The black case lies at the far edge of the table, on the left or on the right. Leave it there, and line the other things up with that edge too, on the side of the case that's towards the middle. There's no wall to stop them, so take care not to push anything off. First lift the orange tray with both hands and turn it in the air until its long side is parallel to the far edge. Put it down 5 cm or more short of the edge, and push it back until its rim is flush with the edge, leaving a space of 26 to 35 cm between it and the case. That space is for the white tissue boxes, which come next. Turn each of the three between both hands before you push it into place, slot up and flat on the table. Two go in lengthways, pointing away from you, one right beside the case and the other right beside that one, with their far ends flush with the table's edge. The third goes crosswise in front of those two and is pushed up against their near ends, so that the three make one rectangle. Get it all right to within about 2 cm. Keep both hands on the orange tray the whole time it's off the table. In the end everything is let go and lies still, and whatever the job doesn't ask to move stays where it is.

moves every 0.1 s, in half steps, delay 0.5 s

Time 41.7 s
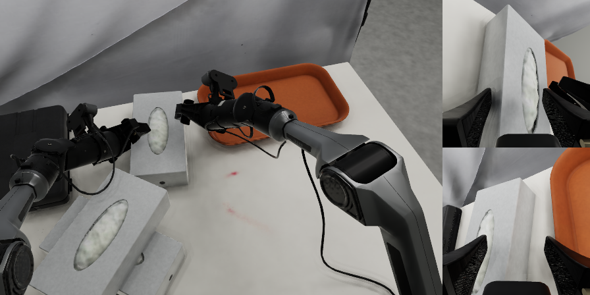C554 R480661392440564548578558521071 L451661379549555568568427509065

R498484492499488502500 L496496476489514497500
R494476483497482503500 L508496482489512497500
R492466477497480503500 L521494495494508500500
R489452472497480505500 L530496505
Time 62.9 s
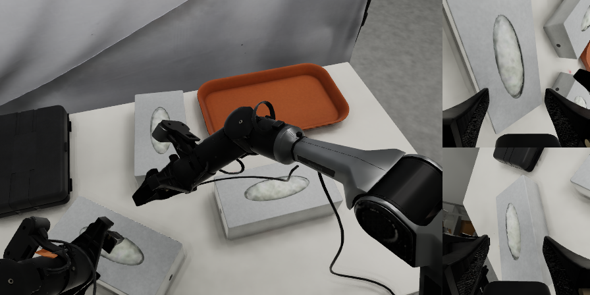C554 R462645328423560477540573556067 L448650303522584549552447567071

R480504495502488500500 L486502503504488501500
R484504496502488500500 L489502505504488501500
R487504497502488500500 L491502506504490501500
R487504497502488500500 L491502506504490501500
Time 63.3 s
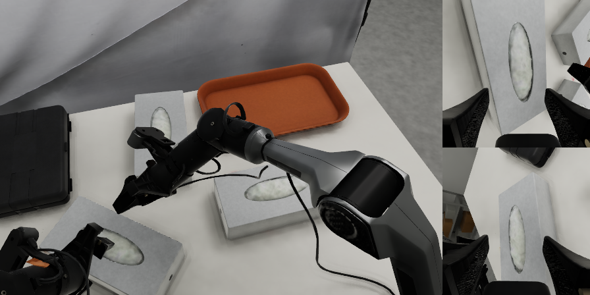C554 R455648326426560471537573558067 L445652301519585549548448571071

R487502497502488500500 L491502506502490501500
R489500497502490500500 L493502506502492501500
R493496496502494501500 L497500505504494501500
R495492497 L501498506
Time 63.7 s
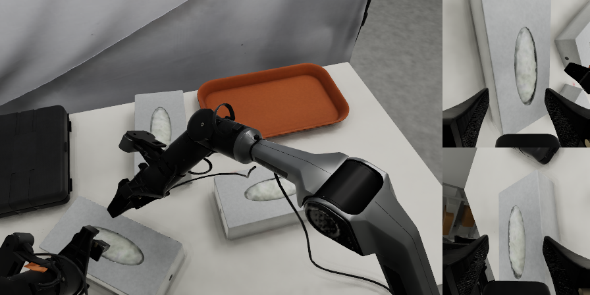C554 R452651326428560466533573559067 L443653300516585550544448573071

R496488499 L501496506
R496488499 L502494508
R496488499 L502494508
R496488499 L501496506
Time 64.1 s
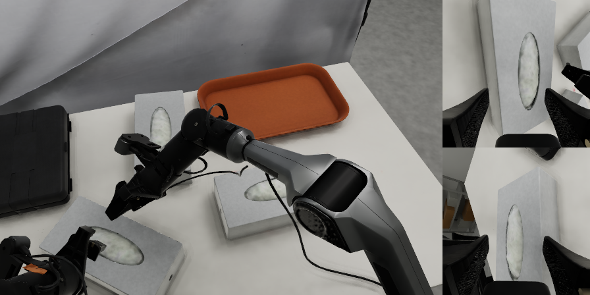C554 R451653325430560462531574560067 L442653300513585551542449575071

R498488499 L501496504
R498492499
R500494498
R500494500
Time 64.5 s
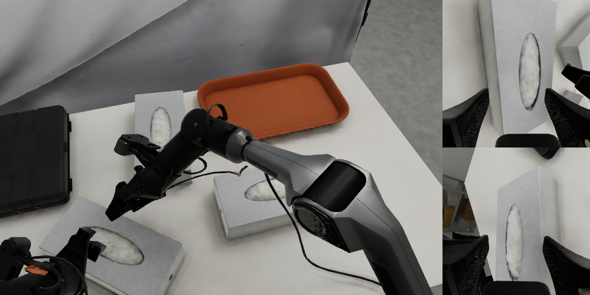C554 R451653325430560462530574560067 L442654301513585552541448575071

R500494502
R500494502
R500496500
hold
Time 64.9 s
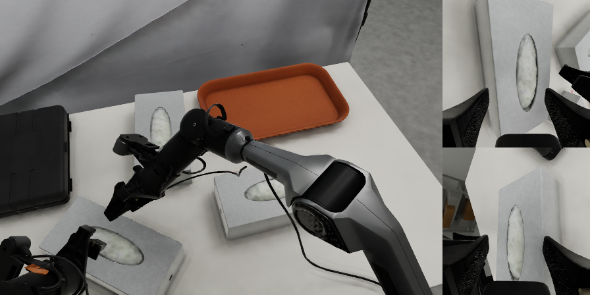C554 R450653325430560462530574561067 L442653301513584553541447574071

hold
hold
hold
hold
R502520501 L500516502
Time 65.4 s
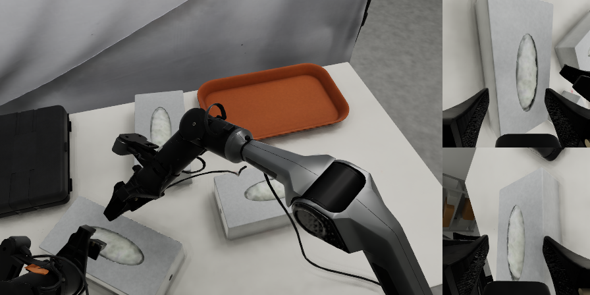C554 R450652325430560462529573561067 L442653301513584553541447574071

R503538503498498499500 L501532504
R503566505 L503554503
R501590506495498495500 L505572505
R501576504495500495500 L503554503
R499568504495502497500 L501548504
R498562507 L500546502498500499500
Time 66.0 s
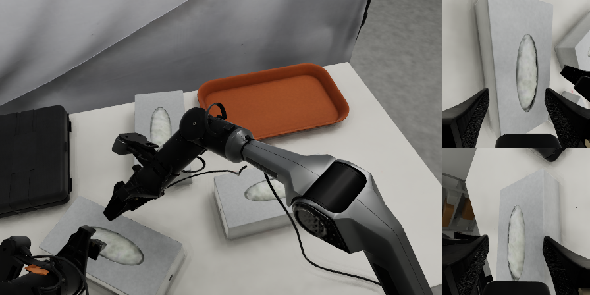C554 R450652325430560462528573563067 L442654301512584554541447574071

R496546501496504501493 L503538505498502499494
R496536493496504499493 L507524511498500499494
R493522487496504499491 L506512515498498499491
R491516488496504499494 L509508518498500499494
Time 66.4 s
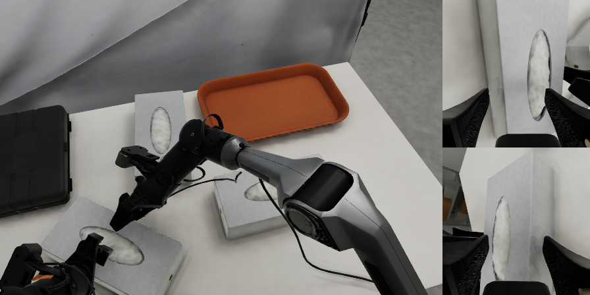C554 R451662324433561459527573563067 L442662302513583554542447574071

R493512489496504499484 L506502517498500499484
R496510493496504499487 L505504511498500499486
R498510490496502499493 L504506507498500500490
R495512481493500498500 L503508505498502500495
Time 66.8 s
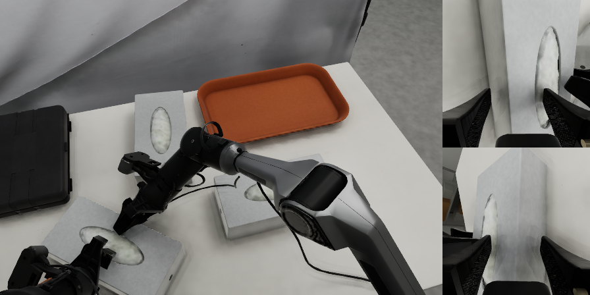C554 R450667324432561459527573563060 L443667303513584553542447573065

R497512478493500498500 L503508503498502500495
R497512478493498498500 L503508503498502500495
R497512478493498498500 L505508503498502500505
R497512478493498498500 L505508503
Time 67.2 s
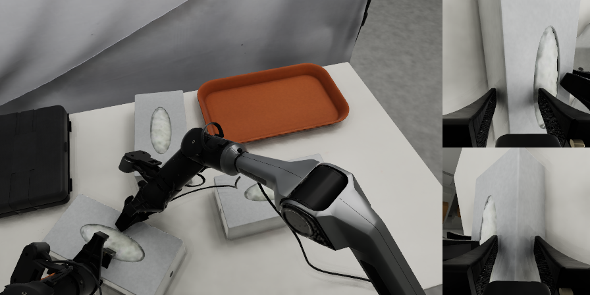C554 R450667326431561462529572563044 L443666304513584553540446574052

R508512482493512498500 L504508509498518500500
R521512484493526496500 L505508513498536500500
R527512485492534494500 L505506519498550500500
R529512483492534494500 L505508521499556502500
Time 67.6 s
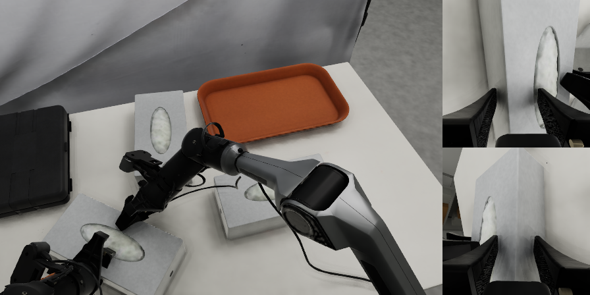C554 R450667326430561462529572563044 L443666304513583554541446574052

R526512481490534494500 L502508524499556502500
R521512478490532494500 L500508525499558502500
R515512478490532494500 L495508528499558502500
R509512477490532494500 L489508532499558502500
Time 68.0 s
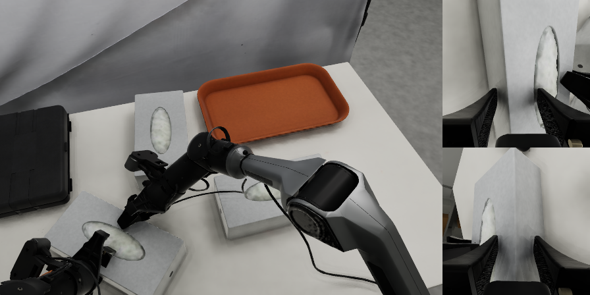C554 R452667327426561470537573558044 L443666306517583553546446571050

R500512482488530495500 L483508537499558504500
R492512484486530495500 L478508543501558504500
R478512493484528496500 L466506554501556504500
R467510500484524496500 L463506559500550502500
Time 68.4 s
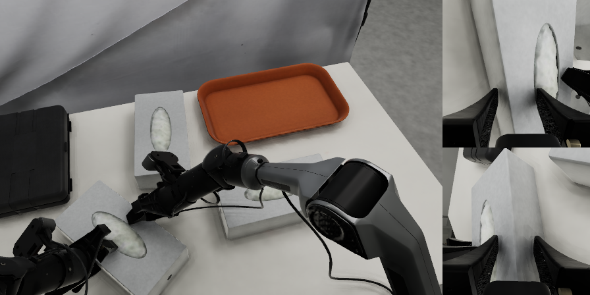C554 R456667329422562488552573545043 L443666309531583546563446556048

R470510497487514497500 L472508546500536502500
R466510502489504497500 L477508539500524500500
R466508504493496498500 L483508537500516498500
R468510504495496497500 L486508534502512500500
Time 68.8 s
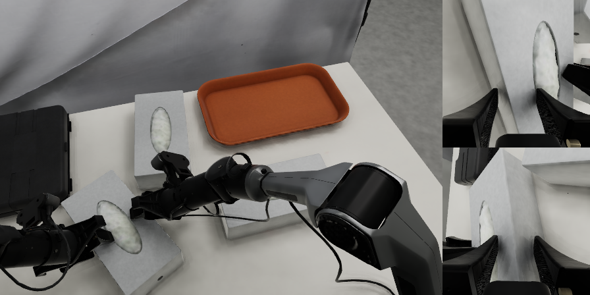C554 R457667331423563504562573530044 L439666316542584534577447535048

R483506498498494499522 L489504521502508500522
R496502493498492499522 L490502511502504500522
R512484499500492500512 L484484500500502498513
R529460524 L474462496
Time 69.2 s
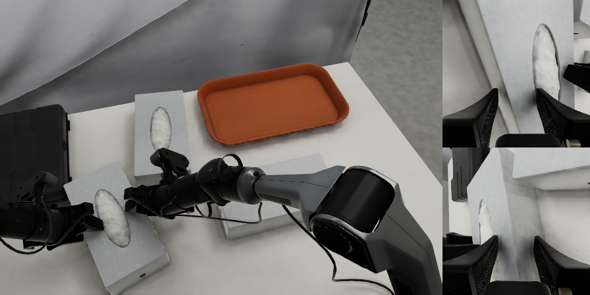C554 R453667335425565510566573516044 L433666323547585525583448520048

R529460534506502500500 L480466495
R522466538506504500500 L486474493
R517474543509506502500 L493482496
R515480544509506502500 L495486495
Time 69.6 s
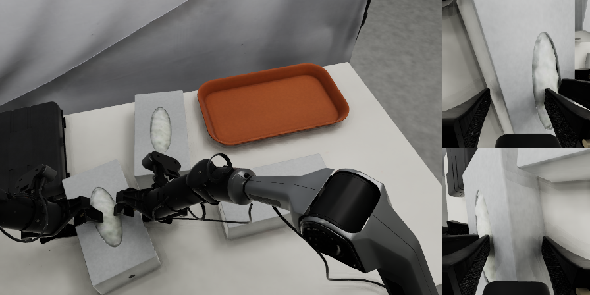C554 R451669331425566505566574516065 L431667326547585524584448517069

R515480544509506502500 L495486497
R515478544509506502500 L495488497
R512480538507506502500 L498492499
R506486525506504500500 L498496499
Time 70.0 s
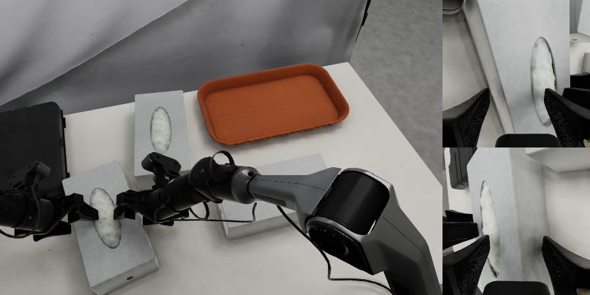C554 R452667329425567501566573517065 L429665326548585524584448517069

R500490515
R496492507
R497494503
R499498502
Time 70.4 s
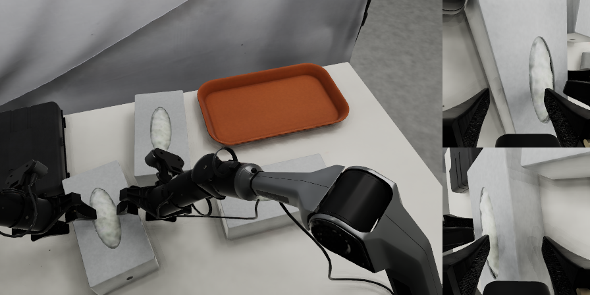C554 R454666332425566504566573516065 L428663325548584524583447517069

hold
hold
hold
R505498478 L495502514
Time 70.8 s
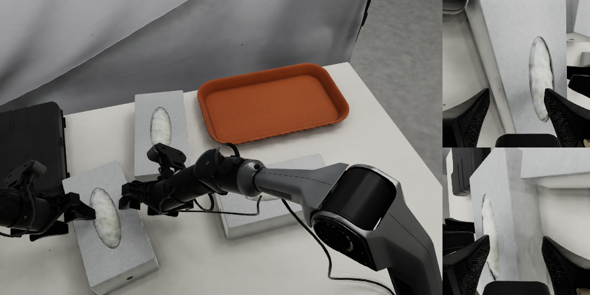C554 R454665334425566505566573517065 L428663325548584524583447517069

R510496456 L490506525
R509502446 L495512530
R502510435 L503524528
R499512453 L506524515
R496510468 L511518510
R492508477 L519514510
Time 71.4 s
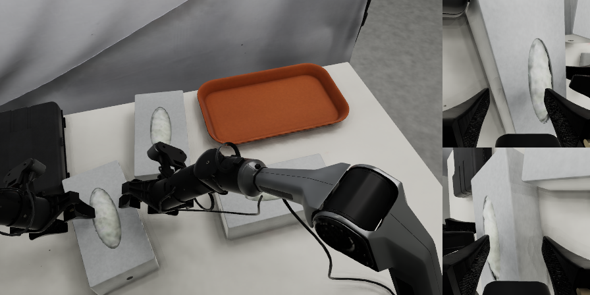C554 R455663333425566507566573518065 L427661327548584525584448516069

R493508473 L521512517
R494508468 L518512522
R497508472 L515512517
R498508474 L512512514
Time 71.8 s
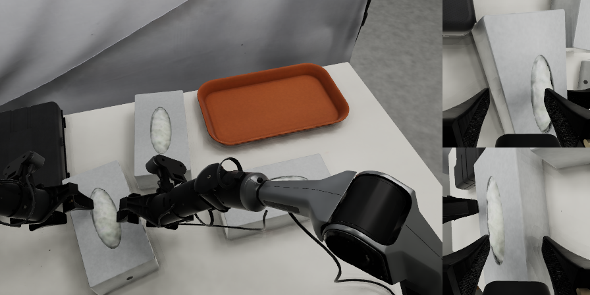C554 R454663325425566506566573518065 L426663331547584526583448517069

R498508474 L514510515
R498508474494496500500 L514510515
R498508476494496500500 L516510513
R498508476494496500500 L518510508
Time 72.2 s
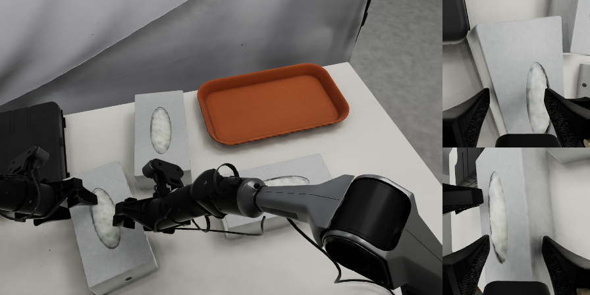C554 R453663324425566508566573518065 L427663334547584526584448517069

R505508478494496500500 L513510503
R512510481494496500500 L506510500
R516510482496496499500 L502510500
R515508484 L500510500
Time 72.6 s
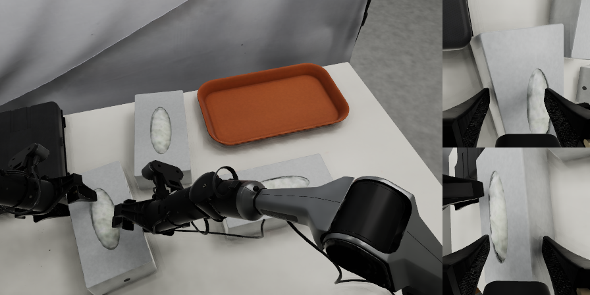C554 R453663323425566509566573518065 L427663336547585525584448518070

R511508487 L502510500
R507508486 L504510499
R505508486 L504510499
R505508488 L504510499
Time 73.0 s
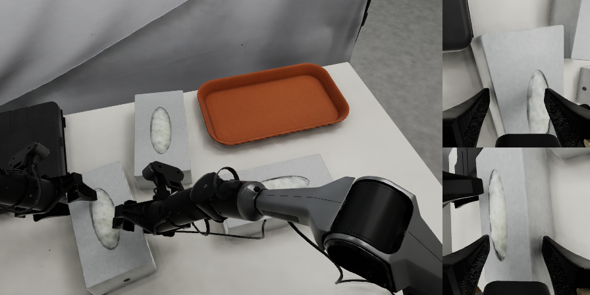C554 R454663322425566508566573518065 L427663336547585525584448518070

R505508488 L504510501
R503506489 L504510501
R500504494 L502508500
L502502500
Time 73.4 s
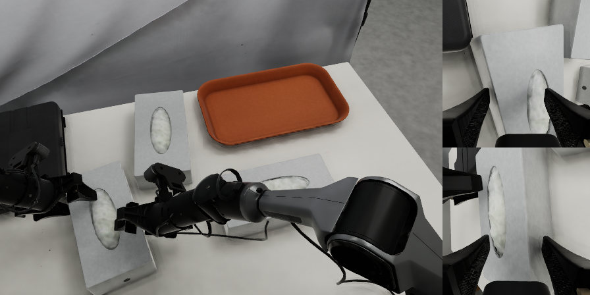C554 R455663322425566508566573519065 L427663336547585525584448518070

hold
hold
R491500498 L511500503
R484500496 L518500506
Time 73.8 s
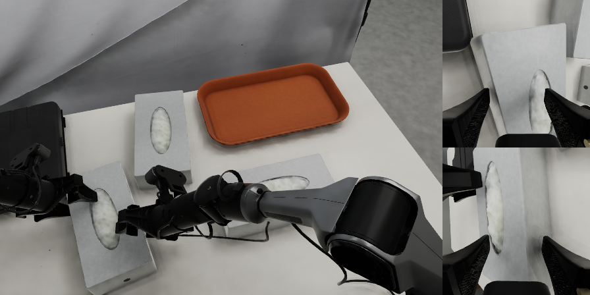C554 R455664320425566506566573518065 L427664335548585524584448517070

R485500498 L516500504
R486500495 L519500510
R485502489 L522500513
R484502485 L525498516
R486502485 L525500516
R486502485 L524500515
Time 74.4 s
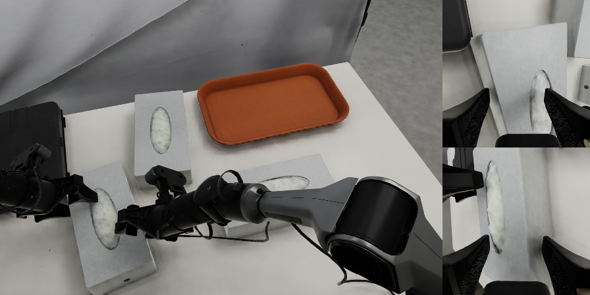C554 R455664320425566506566573516065 L427664336548585524584448517070

R488502486 L524502515
R489502490 L521502511
R493502496 L520502507
R495502497 L517502504
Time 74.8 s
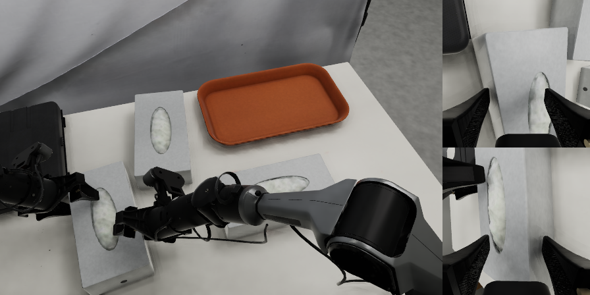C554 R454664319425566506566573517065 L427664337548585524584448518070

R496502499 L517502502
R496502499 L517502502
R496502499 L517502502
R496502499 L515502500
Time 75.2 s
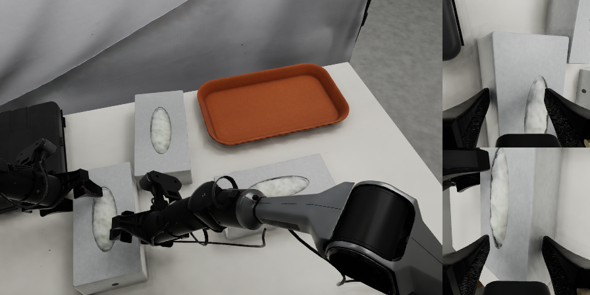C554 R453664317425566506566573518065 L429664339547585525584448517070

L514502499
L510502498
L510502498
L509502496
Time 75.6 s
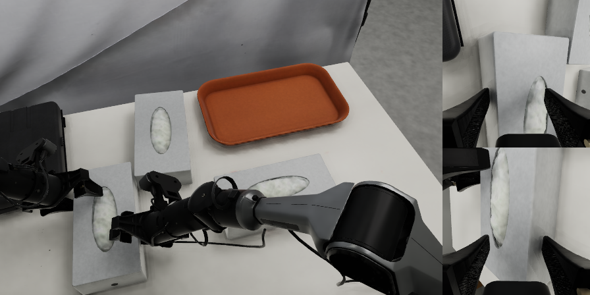C554 R453664317425566506566573518065 L429664339547585525584448517070

L507502496
L507502496
L505502497
L505502497
